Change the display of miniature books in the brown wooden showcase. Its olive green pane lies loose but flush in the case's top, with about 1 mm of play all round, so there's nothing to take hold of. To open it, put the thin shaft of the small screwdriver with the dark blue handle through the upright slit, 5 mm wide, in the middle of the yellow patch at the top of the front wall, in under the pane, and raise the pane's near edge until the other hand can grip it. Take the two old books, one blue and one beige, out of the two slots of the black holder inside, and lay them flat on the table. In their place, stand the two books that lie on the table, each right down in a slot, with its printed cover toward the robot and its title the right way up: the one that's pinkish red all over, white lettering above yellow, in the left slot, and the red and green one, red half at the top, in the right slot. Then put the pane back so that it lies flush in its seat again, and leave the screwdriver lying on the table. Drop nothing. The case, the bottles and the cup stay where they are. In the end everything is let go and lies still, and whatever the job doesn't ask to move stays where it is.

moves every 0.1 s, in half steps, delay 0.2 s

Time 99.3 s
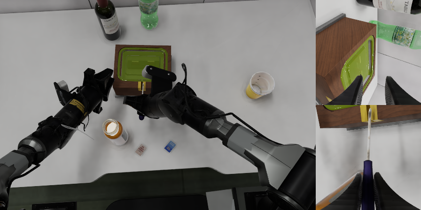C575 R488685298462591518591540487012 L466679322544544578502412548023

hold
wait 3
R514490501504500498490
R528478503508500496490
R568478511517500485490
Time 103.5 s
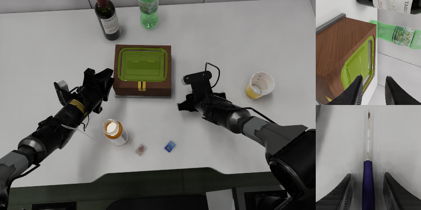C575 R529715314490591541597500523033 L466679322544544578502412548023

R504456494508498506500
R504444494512500509500
R502434494514500509500
R502430494513500511500
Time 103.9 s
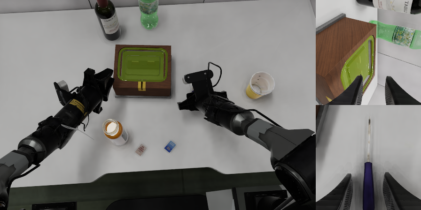C575 R529710314488589544597501524033 L466679322544544578502412548023

R502440494513500511500
R504454494510500508500
R502476494504500504500
R500488494
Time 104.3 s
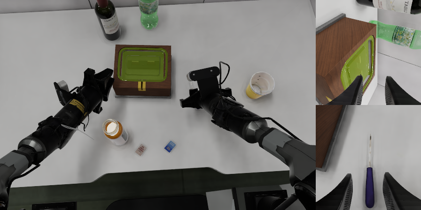C575 R529699315483584551597505524033 L466679322544544578502412548023

R502496494
R502496494
R502496494
R502496494
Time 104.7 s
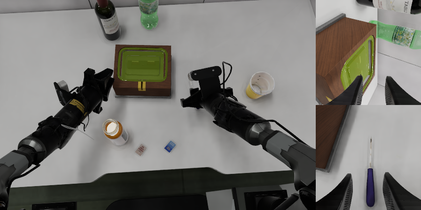C575 R529697315482583552597506524033 L466679322544544578502412548023

R502498494
R502502496
R502502496
R502502498
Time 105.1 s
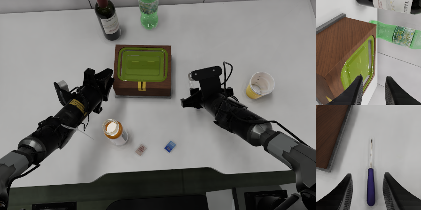C575 R529697315481583552597506524033 L466679322544544578502412548023

hold
hold
hold
hold
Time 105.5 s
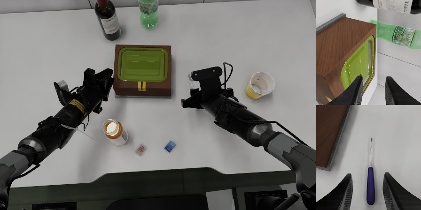C575 R529697314482583552597506524033 L466679322544544578502412548023

hold
hold
hold
hold
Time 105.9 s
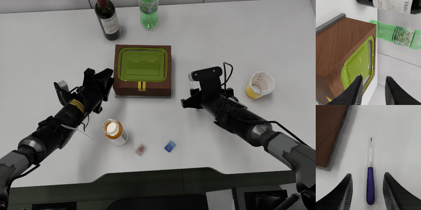C575 R529697314482583552597506524033 L466679322544544578502412548023

hold
hold
hold
hold
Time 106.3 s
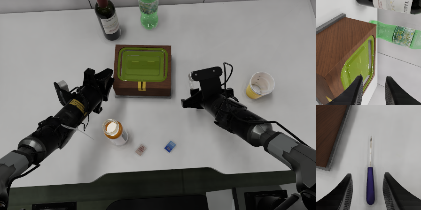C575 R529697314482583552597506524033 L466679322544544578502412548023

done
